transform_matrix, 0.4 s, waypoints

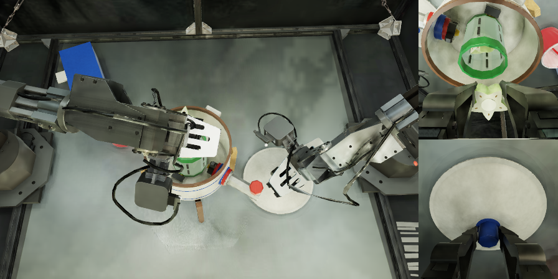R -50 -187 46, 26 22 -94, -63 78 0, 25. L -40 27 259, 43 -9 -90, 22 98 1, 27. Camera -317 -14 778, 44 -1 -90, -3 -100 0
right matrix: -0.731 -0.629 0.264 -0.050 -0.591 0.777 0.217 -0.187 -0.341 0.003 -0.940 0.046; gripper: 0.025
left matrix: -0.877 0.220 0.426 -0.040 0.202 0.976 -0.087 0.027 -0.435 0.009 -0.900 0.259; gripper: 0.027

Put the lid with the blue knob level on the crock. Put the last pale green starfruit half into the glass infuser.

right matrix: -0.734 -0.629 0.257 -0.050 -0.589 0.778 0.220 -0.186 -0.338 0.010 -0.941 0.046; gripper: 0.000
left matrix: -0.858 0.258 0.445 -0.054 0.228 0.966 -0.120 0.024 -0.461 -0.001 -0.888 0.251; gripper: 0.000
